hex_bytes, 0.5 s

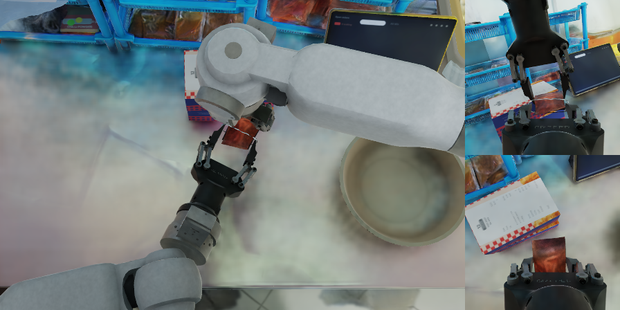R 37 731 339, 10 97 21, 91 0 -42, 57. L 24 730 310, 36 26 90, 90 17 -41, 60. Camera 872, 2 94 35, 100 -2 0

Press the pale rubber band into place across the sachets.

8078077FE80080080090684683D7FB79E6ADB23812
